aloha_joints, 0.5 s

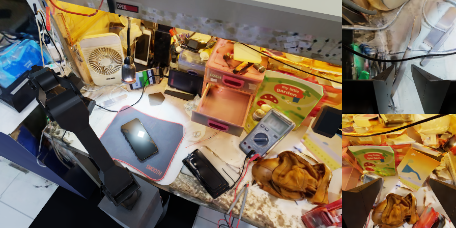R joints 1 69 74 -45 0 -1, 348 -225 280, 77 1 -63, 2 -100 1, 86. L joints 71 117 82 -45 24 65, 202 597 24, 44 2 -90, 6 -100 1, 29. Camera -95 4 720, 50 30 -81, 49 -87 -2
[1.234, 2.041, 1.424, -0.779, 0.421, 1.137, 0.34, 0.018, 1.196, 1.296, -0.784, 0.001, -0.012, 1.00]

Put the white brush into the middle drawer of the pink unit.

[1.237, 2.037, 1.411, -0.763, 0.415, 1.133, 0.33, 0.018, 1.196, 1.296, -0.784, 0.001, -0.012, 1.00]
